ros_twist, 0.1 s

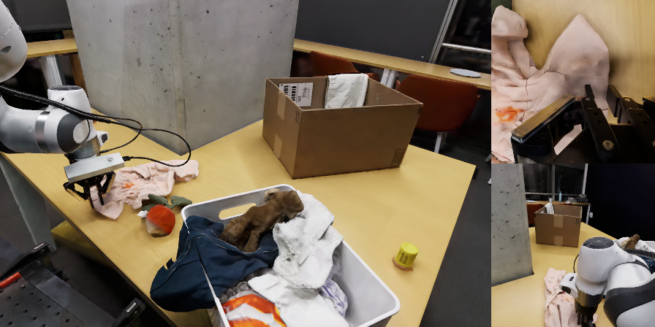R 562 299 24, 1 -1 -100, -94 34 -1, 23. Camera 181 -426 609, 74 43 -52, 53 -84 5

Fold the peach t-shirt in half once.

twist: {linear: {x: -0.003, y: -0.001, z: -0.002}, angular: {x: 0.00, y: -0.03, z: 0.01}}
gripper: {position: 0.000}
